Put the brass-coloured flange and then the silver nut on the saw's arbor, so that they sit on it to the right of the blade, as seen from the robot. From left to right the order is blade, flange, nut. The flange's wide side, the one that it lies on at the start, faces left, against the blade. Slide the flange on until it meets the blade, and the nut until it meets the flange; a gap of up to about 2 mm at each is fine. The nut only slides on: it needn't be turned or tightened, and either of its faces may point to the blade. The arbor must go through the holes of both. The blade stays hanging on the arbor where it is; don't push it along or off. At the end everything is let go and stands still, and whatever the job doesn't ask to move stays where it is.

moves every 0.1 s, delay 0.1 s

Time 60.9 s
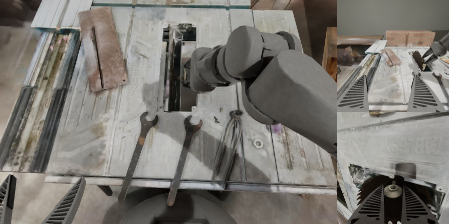C567 R507631337478586546495546411047e573560228 L438594257503539592600500497119e434536097

R498514505
R497511504e487504498
R497512505e486504498
R498515503
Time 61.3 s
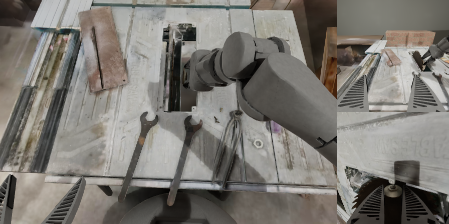C567 R507637340477586546495546411047e569561228 L438594257503539592600500497119e434536097

R498508502
R499505503
R498505504
R499506504
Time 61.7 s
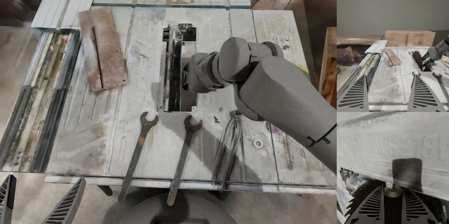C567 R507640341477586545495546411047e566562228 L438594257503539592600500497119e434536097

R498504503
R498503503
R497503503e490501500
R497503503e490501500
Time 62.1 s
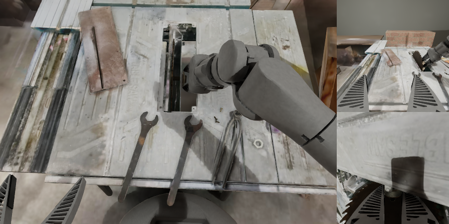C567 R507643343477586546495546411047e564562228 L438594257503539592600500497119e434536097

R497505499
R499502499
hold
hold
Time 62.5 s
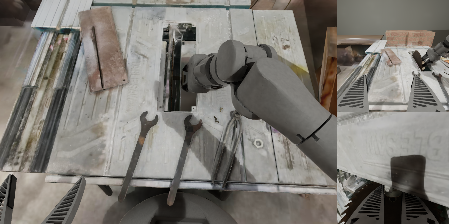C567 R507644343477586545495546411047e563562227 L438594257503539592600500497119e434536097

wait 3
R498499500
R497499500
R496500500
R497500500
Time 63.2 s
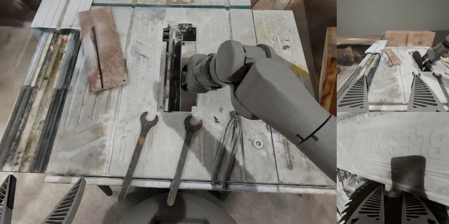C567 R506644343477586545496546411047e562562227 L438594257503539592600500497119e434536097

R497499501
R497499501
R497499502
R497499502
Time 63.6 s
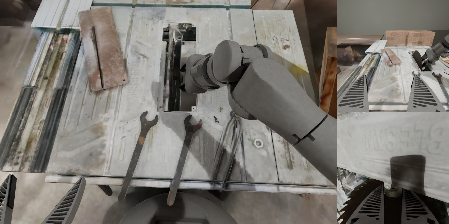C567 R505644342477586545496545411047e561562228 L438594257503539592600500497119e434536097

R495498502
R494499501
R495499501
R495499501
